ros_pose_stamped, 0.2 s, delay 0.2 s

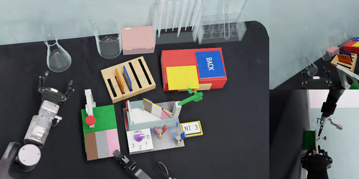R 350 73 67, 70 71 0, 0 0 100, 21. L 579 251 128, 96 -26 -8, -27 -89 -36, 69. Camera 96 35 1084, 42 -2 -91, -4 -100 0
right_pose: {position: {x: 0.3497, y: 0.0725, z: 0.0672}, orientation: {x: 0.270, y: 0.655, z: 0.653, w: 0.269}}
right_gripper: {position: 0.0214}
left_pose: {position: {x: 0.5790, y: 0.2506, z: 0.1282}, orientation: {x: -0.697, y: 0.230, z: -0.678, w: 0.035}}
left_gripper: {position: 0.0694}

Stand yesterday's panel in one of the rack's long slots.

right_pose: {position: {x: 0.3576, y: 0.0773, z: 0.0687}, orientation: {x: 0.271, y: 0.654, z: 0.652, w: 0.271}}
right_gripper: {position: 0.0220}
